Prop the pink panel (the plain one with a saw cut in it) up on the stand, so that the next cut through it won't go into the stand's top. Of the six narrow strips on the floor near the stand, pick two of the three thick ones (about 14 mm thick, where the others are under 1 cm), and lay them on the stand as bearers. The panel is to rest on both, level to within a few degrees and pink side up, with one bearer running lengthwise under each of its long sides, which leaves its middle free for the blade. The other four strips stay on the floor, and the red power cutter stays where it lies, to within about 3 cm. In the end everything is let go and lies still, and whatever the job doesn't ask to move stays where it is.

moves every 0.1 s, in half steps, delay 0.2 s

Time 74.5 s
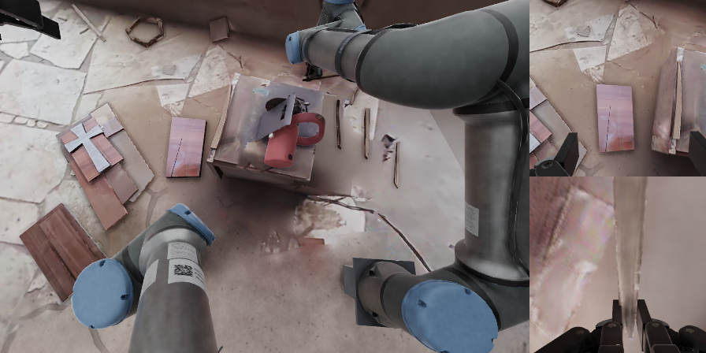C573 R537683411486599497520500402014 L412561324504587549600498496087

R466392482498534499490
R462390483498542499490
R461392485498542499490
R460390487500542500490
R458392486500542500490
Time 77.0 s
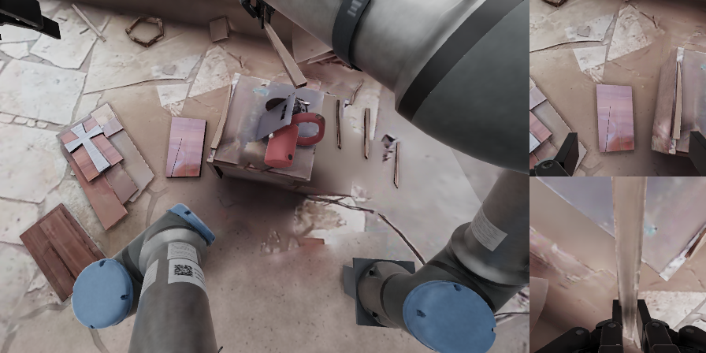C573 R495611391495599511408499462014 L412561324504587549600498496087

R483496476499528497490
R485498477500526500490
R487502478500524500490
R487502478500524500490
R488500482500520500490
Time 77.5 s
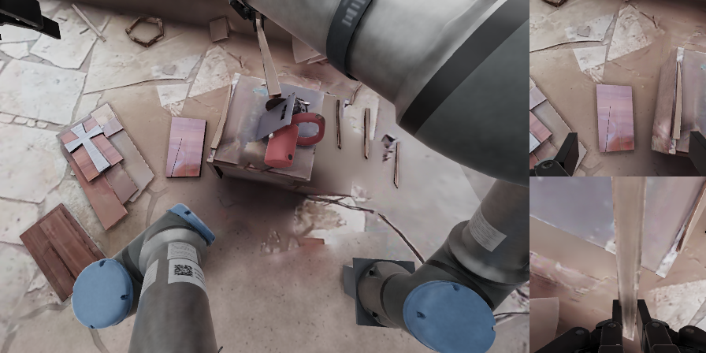C573 R491610386498599511401500484014 L412561324504587549600498496087

R491500484500518500490
R491502484500516500490
R493502484498516499490
R492502486498514499490
R492502488498514499490
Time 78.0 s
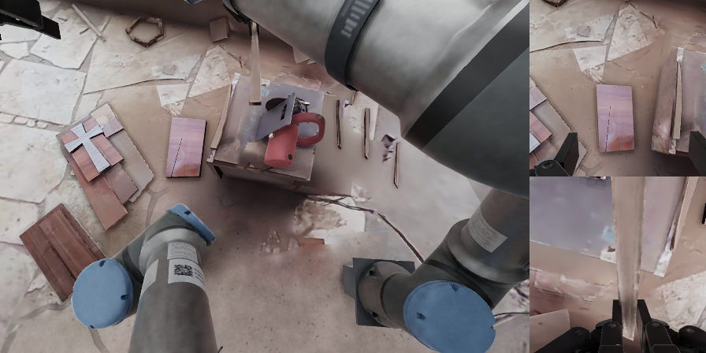C573 R489609382500599512400500500014 L412561324504587549600498496087

R492502488500512500490
R495502490500510500490
R497502492500508500490
R496502494500506500490
R495502492500508500490
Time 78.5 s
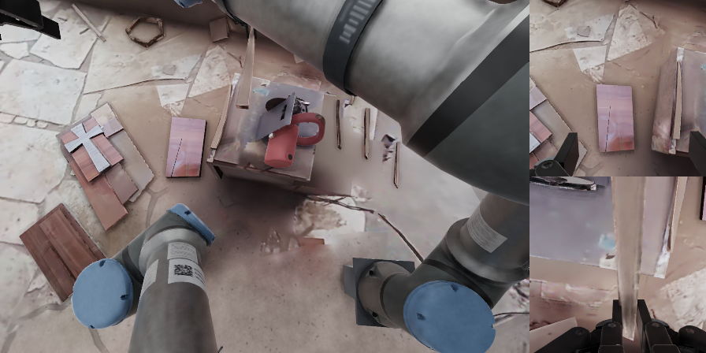C573 R487609380501599511400500509014 L412561324504587549600498496087

R497502492500506500490
R497502492498506499490
R498502493498506499490
R496502494500506500490
R496504494500506500490
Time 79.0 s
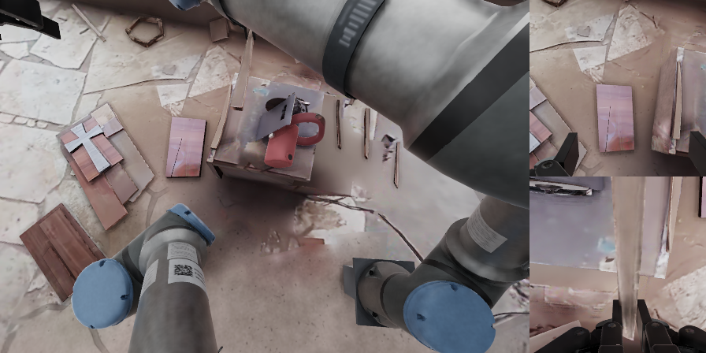C573 R487609378502599511401500514014 L412561324504587549600498496087

R496502494
R496502494500506500490
R496502494500506500490
R498502495500506500490
R498502495499504497490
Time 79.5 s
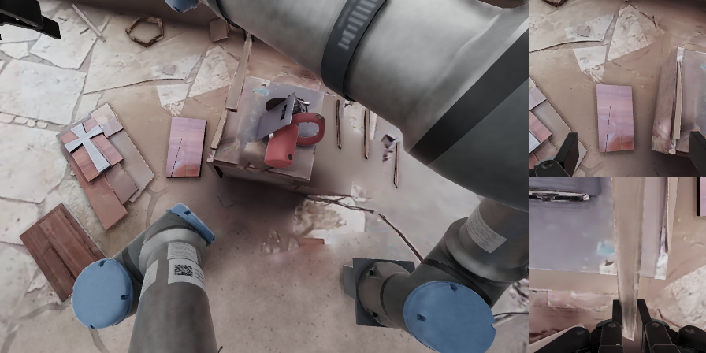C573 R486609377502599511402500519014 L412561324504587549600498496087

R498502495501506498490
R496502494
R497504497
hold
hold
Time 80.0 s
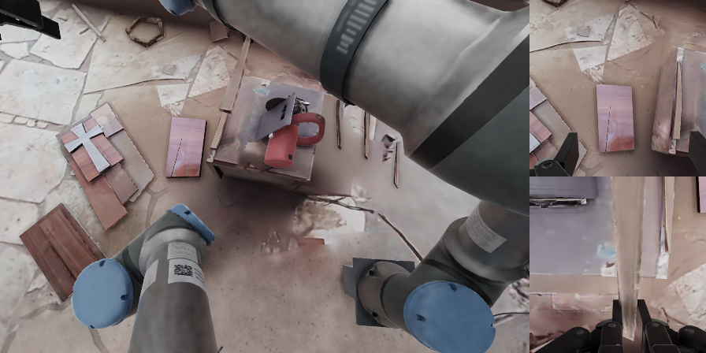C573 R486609376503599511403500523014 L412561324504587549600498496087

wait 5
R498524499
R497576501
R498642499
R505690491
R514698480
R521674474
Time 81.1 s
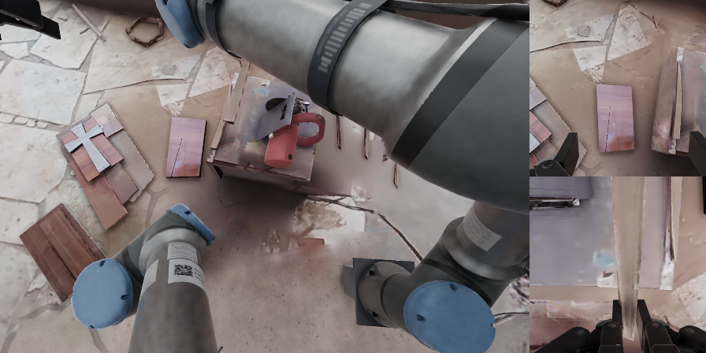C573 R485625376503599511403500523014 L412561324504587549600498496087

R517616479
R509554488
R503514497
hold
hold
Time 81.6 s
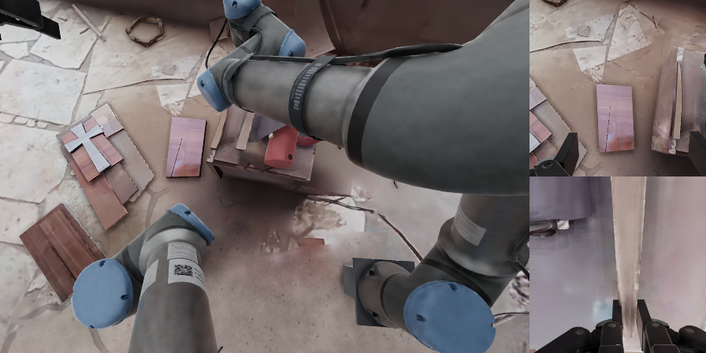C573 R488654372503599511403500523014 L412561324504587549600498496087

hold
R503506499
R504510500
R504512500502502501490
R504510500
R503510499
R503508499501502498490
R503508499
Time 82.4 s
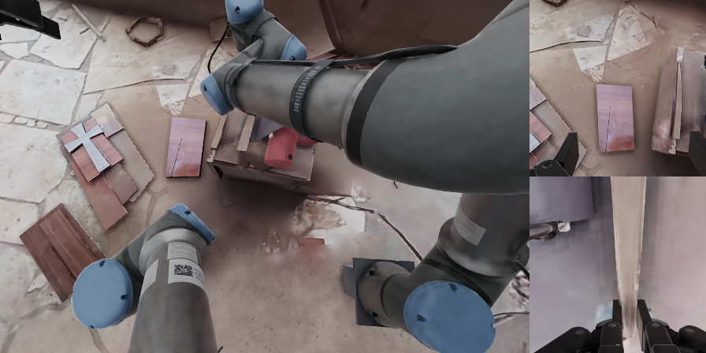C573 R489656372503599512403500524014 L412561324504587549600498496087

R503504499
R501506498
R500506500
R500506500
R500506500502500501490
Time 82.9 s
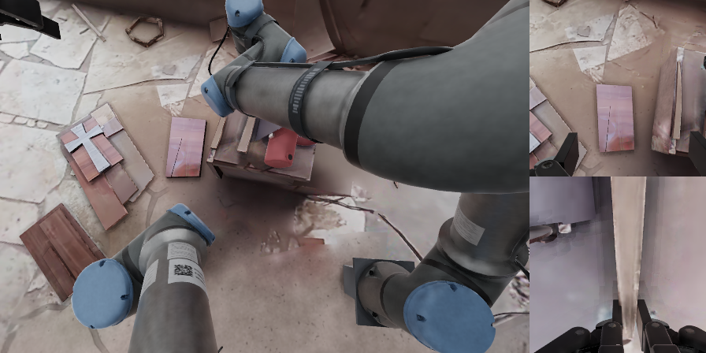C573 R489657372504599512403501524014 L412561324504587549600498496087

R501506498
R501506498
R500504500
hold
R500504500
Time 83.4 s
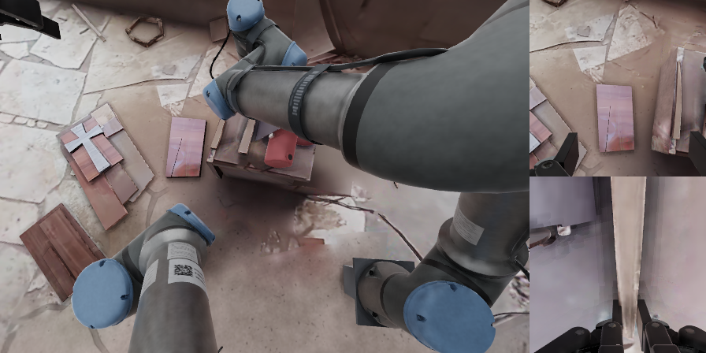C573 R490659372504599513403500524014 L412561324504587549600498496087

R500504500
R500506500
R500506500
R500506500
hold
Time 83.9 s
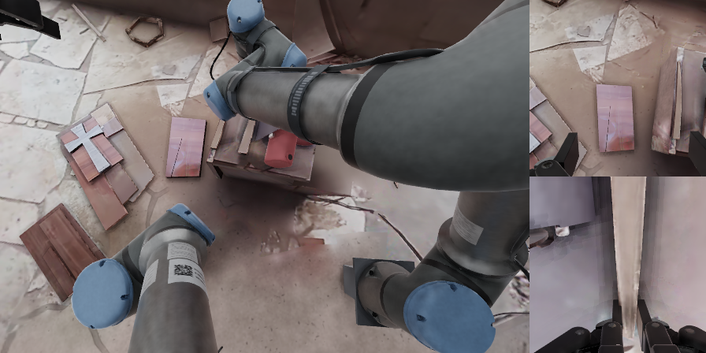C573 R490659372504599513403500524014 L412561324504587549600498496087

hold
hold
hold
R500500500501500498517
R500500500501500498517
R500500500500500500517
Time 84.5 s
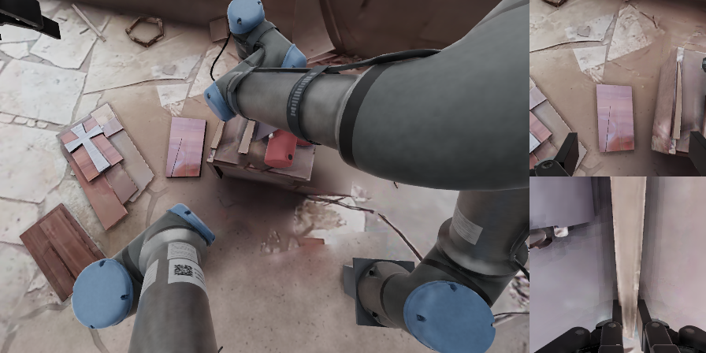C573 R490660372504599513403500524014 L412561324504587549600498496087

R498500499500500500507
hold
hold
hold
hold
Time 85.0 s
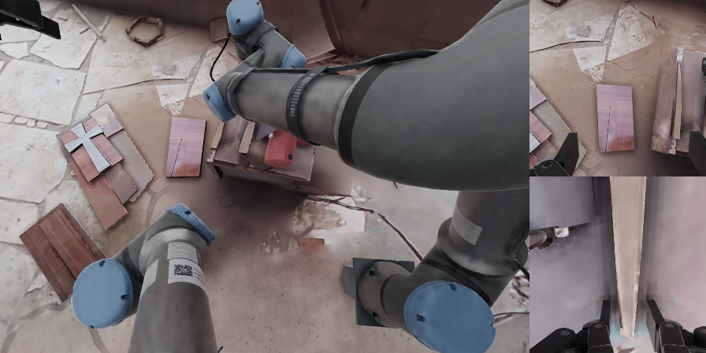C573 R490660372504599513403501524030 L412561324504587549600498496087

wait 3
R500472500
R500444500
R513412510
R528404517
R546396526
R550394530
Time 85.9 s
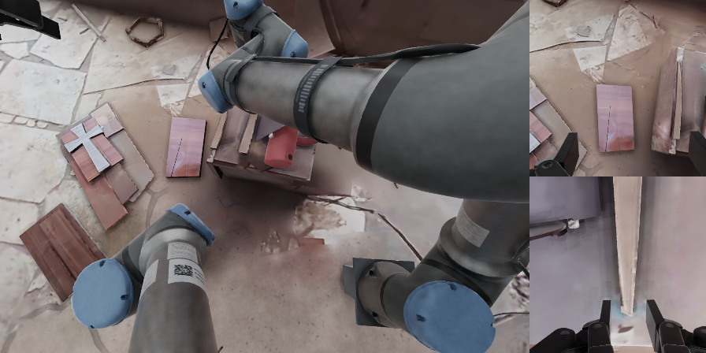C573 R491650372505599513403501524030 L412561324504587549600498496087

R557396529
R562402524
R571412515
R579418512
R565446504
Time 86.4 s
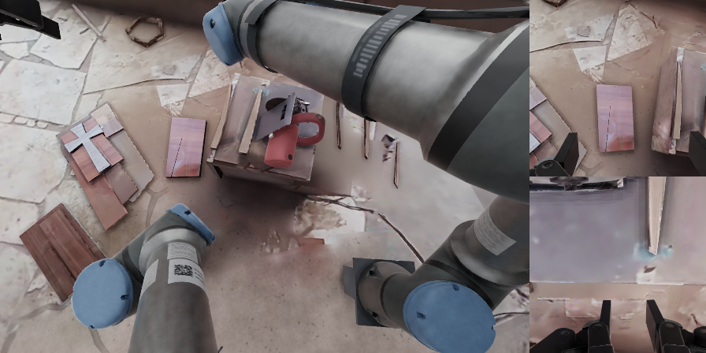C573 R503628378505599513403501524030 L412561324504587549600498496087

R545466500
R529482496
R531482497
R531484497
R531484497
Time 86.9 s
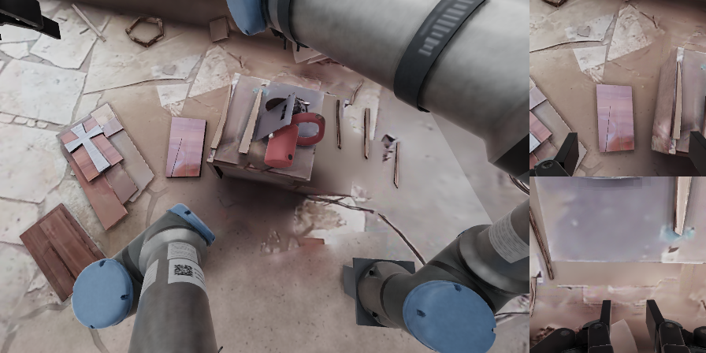C573 R515618379505599513403501524030 L412561324504587549600498496087

R531484497
R520488497
R521490495
R524490494
R533488493
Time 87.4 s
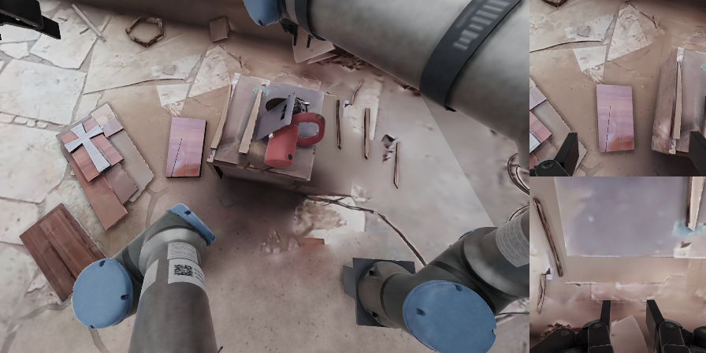C573 R521615378505599513403501524030 L412561324504587549600498496087

R534488496
R533488493
R533488493
R533488493
R527490496
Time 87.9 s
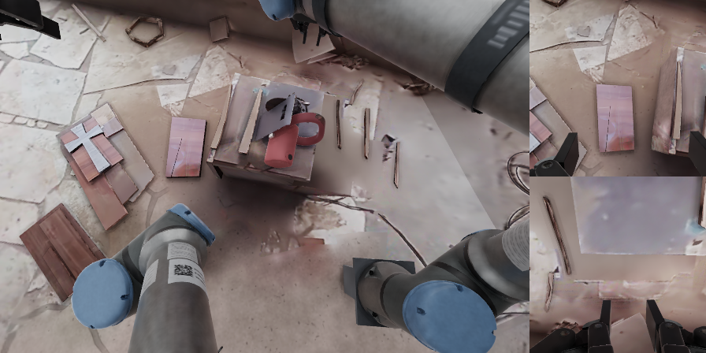C573 R527613377505599513403501524030 L412561324504587549600498496087

R526490495
R527488496
R533488493
R533488493
R533488493
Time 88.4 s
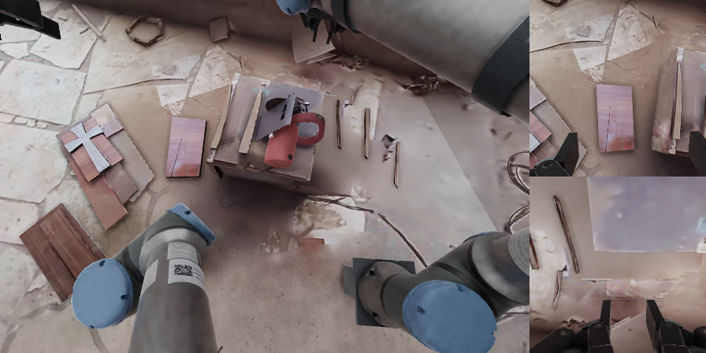C573 R534611376505599513403501524030 L412561324504587549600498496087

R532486495
R533488493
R526490495
R526490495
R528490494
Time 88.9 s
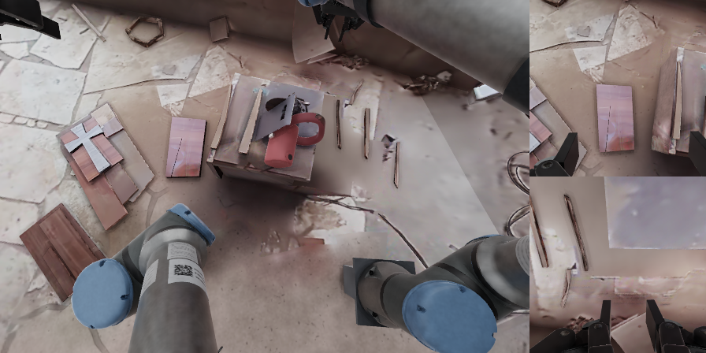C573 R540608375505599513403501524030 L412561324504587549600498496087

R533488493
R533488493
R533488493
R533488493
R531488493
